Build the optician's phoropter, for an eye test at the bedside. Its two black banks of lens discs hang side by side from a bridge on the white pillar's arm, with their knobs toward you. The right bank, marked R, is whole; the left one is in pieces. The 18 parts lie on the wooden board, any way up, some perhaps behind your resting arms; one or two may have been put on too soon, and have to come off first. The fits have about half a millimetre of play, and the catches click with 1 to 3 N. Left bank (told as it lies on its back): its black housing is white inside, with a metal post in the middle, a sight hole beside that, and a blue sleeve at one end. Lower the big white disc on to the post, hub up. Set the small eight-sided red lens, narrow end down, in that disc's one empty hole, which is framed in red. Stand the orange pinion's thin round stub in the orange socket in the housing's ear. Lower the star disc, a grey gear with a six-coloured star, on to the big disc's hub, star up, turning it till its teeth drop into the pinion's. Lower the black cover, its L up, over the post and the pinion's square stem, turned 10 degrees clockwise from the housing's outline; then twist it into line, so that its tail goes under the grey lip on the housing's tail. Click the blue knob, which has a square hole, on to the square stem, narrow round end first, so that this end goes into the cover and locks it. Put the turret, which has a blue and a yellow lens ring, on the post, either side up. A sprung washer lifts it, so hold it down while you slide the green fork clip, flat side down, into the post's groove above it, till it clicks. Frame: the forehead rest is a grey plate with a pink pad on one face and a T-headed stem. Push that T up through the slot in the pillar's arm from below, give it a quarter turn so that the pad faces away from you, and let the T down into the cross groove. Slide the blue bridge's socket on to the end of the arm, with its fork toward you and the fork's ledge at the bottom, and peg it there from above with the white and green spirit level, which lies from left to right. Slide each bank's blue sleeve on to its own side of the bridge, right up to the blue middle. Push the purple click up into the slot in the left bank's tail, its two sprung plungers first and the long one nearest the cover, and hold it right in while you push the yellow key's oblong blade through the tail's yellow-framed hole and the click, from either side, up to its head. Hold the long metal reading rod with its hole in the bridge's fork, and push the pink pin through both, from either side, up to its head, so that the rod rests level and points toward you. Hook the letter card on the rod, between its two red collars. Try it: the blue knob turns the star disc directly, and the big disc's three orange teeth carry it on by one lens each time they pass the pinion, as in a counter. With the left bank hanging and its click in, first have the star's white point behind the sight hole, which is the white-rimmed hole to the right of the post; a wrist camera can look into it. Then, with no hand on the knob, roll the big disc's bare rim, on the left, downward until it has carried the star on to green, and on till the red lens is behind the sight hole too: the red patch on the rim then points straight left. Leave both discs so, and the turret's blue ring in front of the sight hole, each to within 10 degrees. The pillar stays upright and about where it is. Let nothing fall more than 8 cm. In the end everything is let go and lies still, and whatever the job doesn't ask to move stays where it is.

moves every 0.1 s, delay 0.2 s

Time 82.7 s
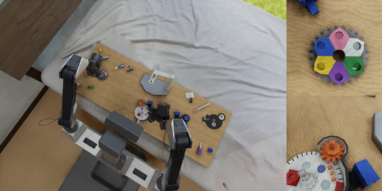C577 R511785290458580542570499572028 L420789351500600500598500479082

L503515513498501501500
L501514509
L501513506
L500512503
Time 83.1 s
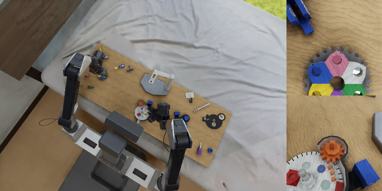C577 R511785290458580542570499572028 L422793357500600500598500478082

L501509504
L500506503
L500506501
L500508499
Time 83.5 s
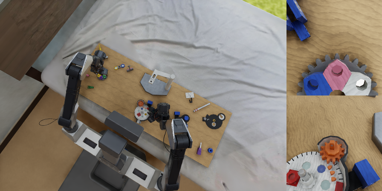C577 R511785290458580542570499572028 L422797360500600499598500478082

L500509499
L500506499500501501460
L500503498500501501460
L500501498500501500460
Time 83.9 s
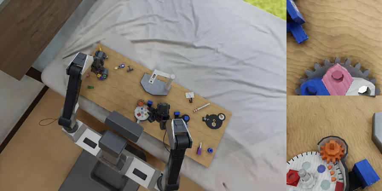C577 R511785290458580542570499572028 L422800360500600500598500478075

L500501499500500500460
L500501499500500500460
L500501499500500500460
hold
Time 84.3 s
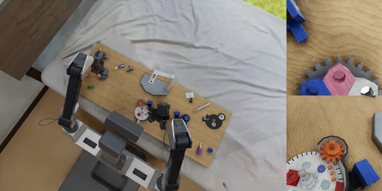C577 R511785290458580542570499572028 L422800360500600500598500478062

hold
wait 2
R511495493498506499500 L500492500
R522490485497512499500 L499482501
R533481476496518499500 L504473497500501500490
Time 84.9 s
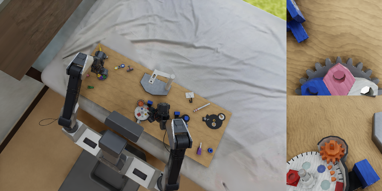C577 R511785289458581542570500571028 L422800360500600500598500478062

R541476472496522498500 L511466496502503499490
R545473467496524497500 L521469484502506499490
R547472465496525498500 L528474472501507500490
R547471465496526498500 L536480460499510500490
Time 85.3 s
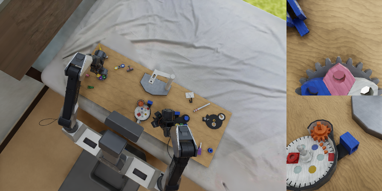C577 R520781280468584543583504555028 L423794358499600498597500477062

R548472464496526497500 L541484455499512499490
R547472464497526497500 L544486452500513499490
R548472464498527498500 L544486451500514499490
R546472465499526498500 L544486450500514499490
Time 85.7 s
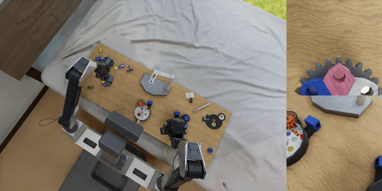C577 R538772266486589544597504523028 L434788343497600496594501466062

R546473466499525497500 L544487449500514499490
R538477473499521497500 L544489449500514498490
R531481479500518498500 L544490448500514498490
R518488490501510499500 L543489448501514499490
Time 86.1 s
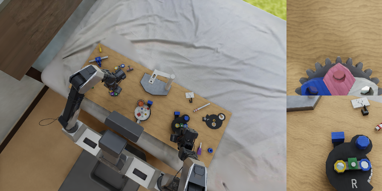C577 R556762251504591541599502486028 L451785322496600496587501450062

R509494496501504499500 L543489447501515499490
R503498500 L544490447501515498490
L543491447501514498490
L541492448501513497490
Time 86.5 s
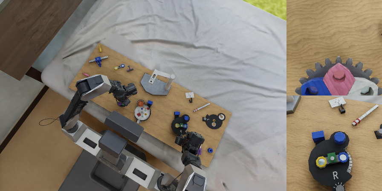C577 R563759247511591540596500474028 L467781303496600498577502437062

L540493449501513497490
L533494457501511498490
L527495465501509498490
L514497481501505499490
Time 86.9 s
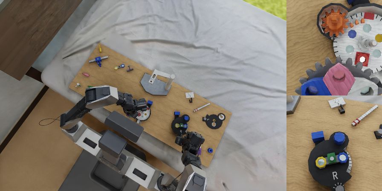C577 R563759247511591540596500474028 L480779287498600500568501426062

L506498493
L502498499
L502497502
L502497502
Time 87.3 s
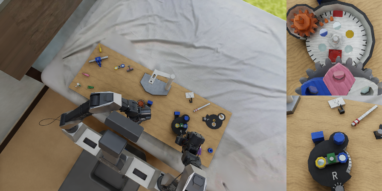C577 R563759247511591540596500473028 L486778277499600500561501421062

L502497502
L502498501
L501498501
hold
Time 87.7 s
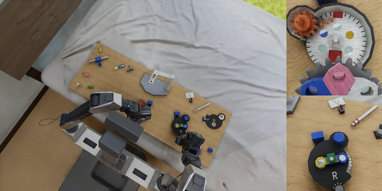C577 R563759247511591540596500473028 L487778278500600501561501421062

hold
L507502507
L514504514
L521509520
L522514522
L515513514
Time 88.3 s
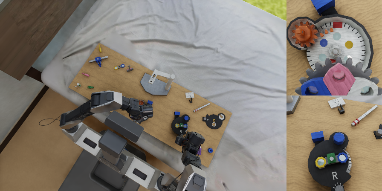C577 R563759247511591540596500473028 L491777281501600501561500421062

L510515510
L509516508
L508513506
L501515503
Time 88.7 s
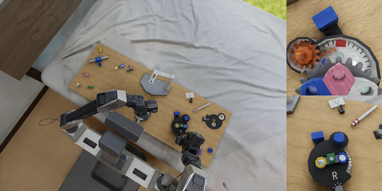C577 R563759247511591540596500473028 L497781287501600502562501421062

L499516500
L499513500
L497513499
L498511499
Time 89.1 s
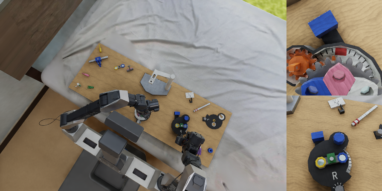C577 R563759247511591540596500473028 L499785288501600502562501422062

L498511499
L498510500
L498511500
L498511499
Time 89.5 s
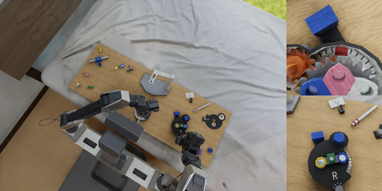C577 R563759247511591540596500473028 L499788288501600502562501422062

L498509499
L497506499
L498503500
L499502499
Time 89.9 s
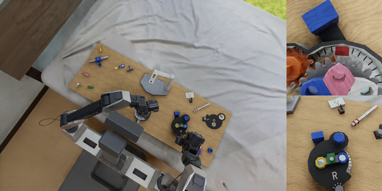C577 R563759247511591540596500473028 L499791288500600502562501422062

L499502499
L499502499
hold
hold
hold
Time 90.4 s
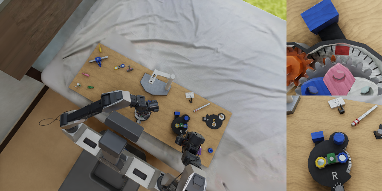C577 R563759247511591540596500473028 L498791288500600501562501421062

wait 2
L500501500
L500502499
L500503500
L500503500
L500504500
L500504500
L499504500
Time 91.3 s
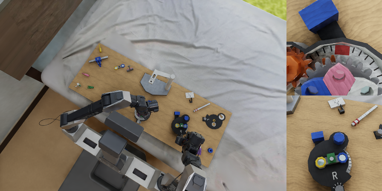C577 R563759247511591540596500473028 L498793288500600501562501421062

L499504500
L499504500
L499504500
L499505500
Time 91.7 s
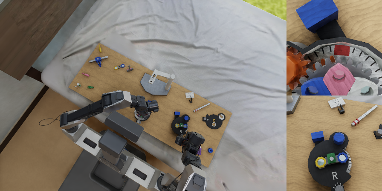C577 R563759247511591540596500473028 L498794288500600501562501421062

L499506500
L499506500
L499505500
L500500500
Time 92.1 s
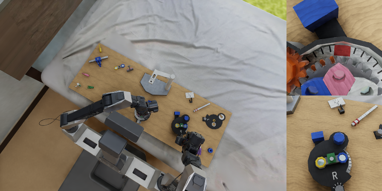C577 R563759247511591540596500473028 L498795288500600501562501421062

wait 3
L500501500500500500514
L500501500500500500509
L500501500500500500507
hold
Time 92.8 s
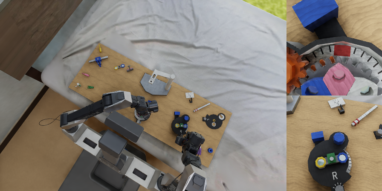C577 R563759247511591540596500473028 L498796288500600501562501421067

hold
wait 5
R510507502498499500511 L501491499
R520514505497497500511 L501482499
R533525508494498500506 L502472500
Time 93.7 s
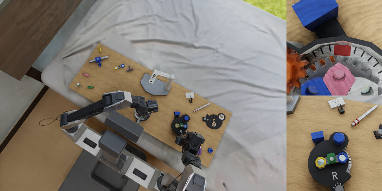C577 R563759247511591540596500473028 L498796288500600501562501421071

R541532509493498500500 L502464501501499497500
R547537510493498501500 L494462506501499495500
R549539509492498502500 L484463510500498495500
R550540509492498502500 L468467517500497493500
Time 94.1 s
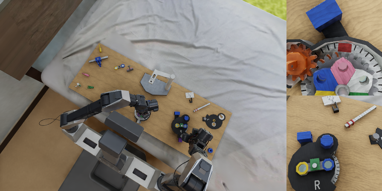C577 R575766251509592537598498481038 L497788288499600501562501422071

R548540509492498503500 L460470524501495491500
R546540509493498504500 L451471529502494491500
R544538509495498503500 L451471530503494490500
R536533506496499503500 L449472530504494490500
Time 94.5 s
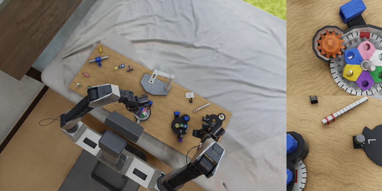C577 R594778257507595530599497486038 L484780293506600501564497424071

R528528504496499503500 L448473529505494490500
R515517501497499502500 L448473529507494490500
R505510499 L447474530508494490500
R499505497 L447475530510494491500
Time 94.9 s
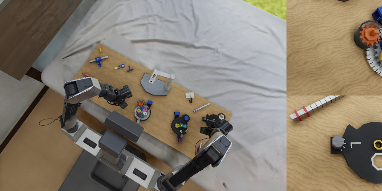C577 R608788260504597526599499489038 L464773303516599505568493427071

R499502499 L447475530511494492500
L449476529511494493500
R499502499 L450477529512494494500
L457481524511494495500
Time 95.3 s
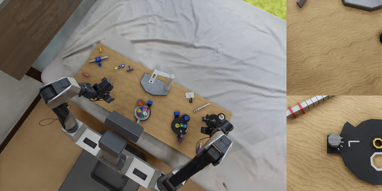C577 R608789260503597525599500489038 L444765313526595516569494428071

L464484520510494497500
L480490512506496498500
L492494506503497499500
L498497501
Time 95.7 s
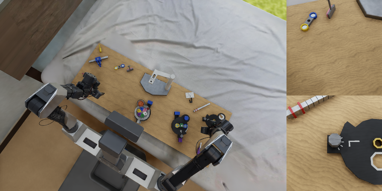C577 R608789260503597525599500489038 L430760321530591528572498430071

hold
hold
hold
hold
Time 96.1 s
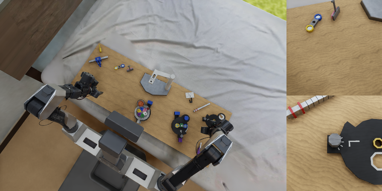C577 R608789260503597525599500489038 L429759321530591529573498432071

hold
hold
hold
hold
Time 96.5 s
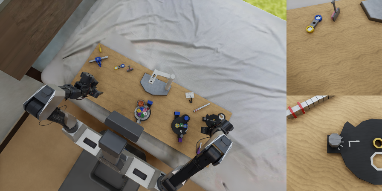C577 R608789260503597525599500489038 L429759321530591530573499432071

R501502509
R502504518
R504507527
R502509530
R501508521
R500510516500500500500
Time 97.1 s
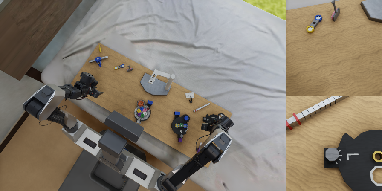C577 R610790267503597525599500488038 L429759321530591530573499432071

R501511514
R501511515
R499508509
R499508506
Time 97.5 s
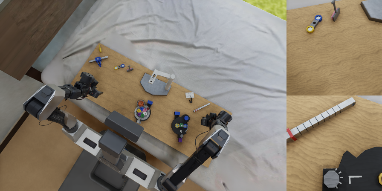C577 R611793273504596526599499488038 L429759321530591530573499432071

R500508504
R500509504
R500509503
R500505503
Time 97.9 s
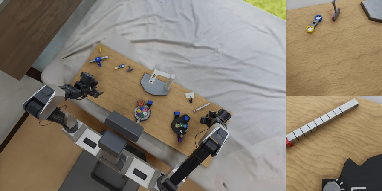C577 R611796276503596526599500489038 L429759321530591530573499432071

R500505502
R500506503
R499507502
R499505502500501500462
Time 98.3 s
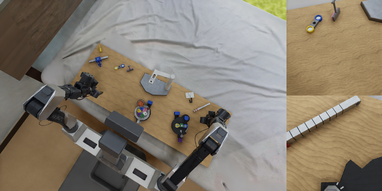C577 R611798277503597526599500489038 L429759321530591530573499432071

R500502502500501499462
R500500501500500499477
R500500502500500500484
R500499502500500500484
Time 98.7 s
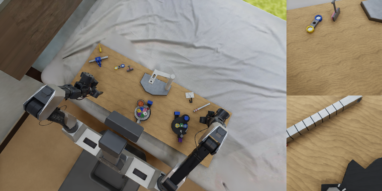C577 R611800277503597525599500488017 L429759321530591530573499432071

R500500501500500500484
hold
hold
hold
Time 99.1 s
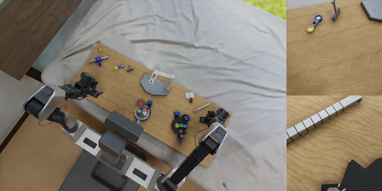C577 R611800277503597525599500488017 L429759321530591530573499432071

hold
R500493500
R501486500
R501479500
R502472501
R493470501502497499490
R483472500501494499490
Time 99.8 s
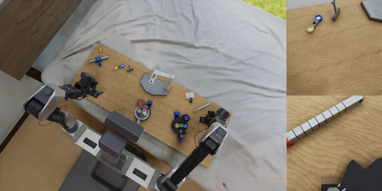C577 R610797276502597524599501488018 L429759321530591530573499432071

R473476498500492500490
R466479499500490500490
R472484499501491500490
R472485499501491500490
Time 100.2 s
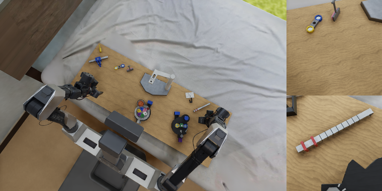C577 R603788276500597524600501496018 L429759321530591530573499432071

R469485498501490499490
R467486498501490500490
R467485499501490500490
R466485499501489500490
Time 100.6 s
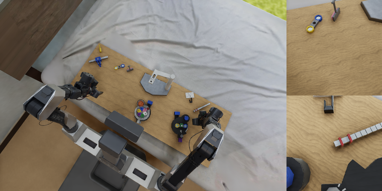C577 R593785274497597523600502506018 L429759321530591530573499432071

R467485499501490500490
R467485499501490499490
R466485498501489499490
R467486498501489500490
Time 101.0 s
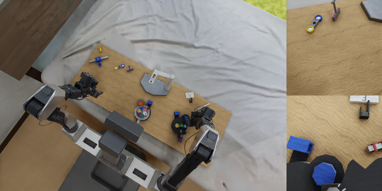C577 R578780273492597521598503521018 L429759321530591530573499432071

R467487498501489500490
R464488497501489500490
R465489497501489500490
R466490498501489500490
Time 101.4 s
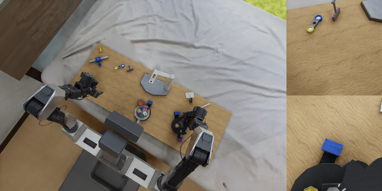C577 R565776271489598520594503534018 L429759321530591530573499432071

R464492498501489500490
R465494498501489501490
R464496497502489501490
R464498497502489500490
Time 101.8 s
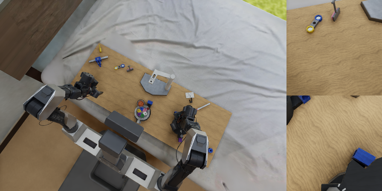C577 R552774270486598517588504548018 L429759321530591530573499432071

R465498496501489500490
R464499497501489500490
R463500497501489500490
R464500496501489501490
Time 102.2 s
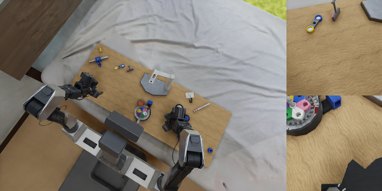C577 R538774269484597516580504560018 L429759321530591530573499432071

R463500495501489500490
R462501495502489500490
R463501496502488501490
R467501496501489500490
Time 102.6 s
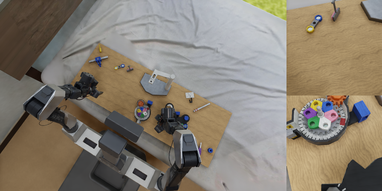C577 R525774267482597516571502570018 L429759321530591530573499432071

R472501497501491500490
R475501498501493500490
R480500499501494500490
R485500500501496500490
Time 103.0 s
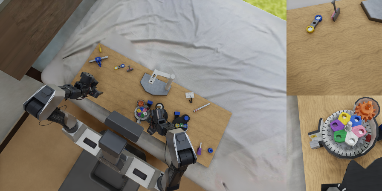C577 R513774266480597514561501579018 L429759321530591530573499432071

R488500500501497500490
R490500500501497500490
R491500500501497500490
R492500501501497500490
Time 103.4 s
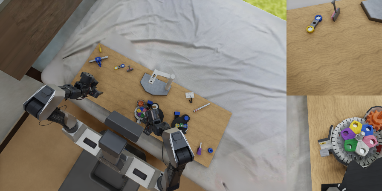C577 R508774265480597514557500582018 L429759321530591530573499432071

R492500501
R491500500501498501490
R492500500
R496500500
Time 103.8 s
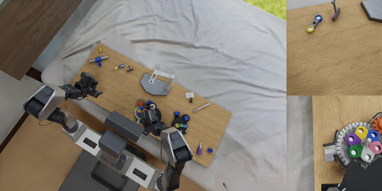C577 R505774265479597513555500584018 L429759321530591530573499432071

hold
hold
hold
R494503505
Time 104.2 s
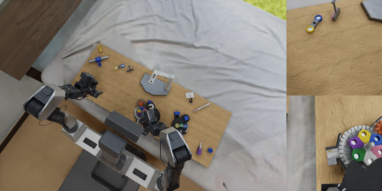C577 R503774265479597514553500585018 L429759321530591530573499432071

R487506508
R479510512
R475512514
R482510509
R485510507
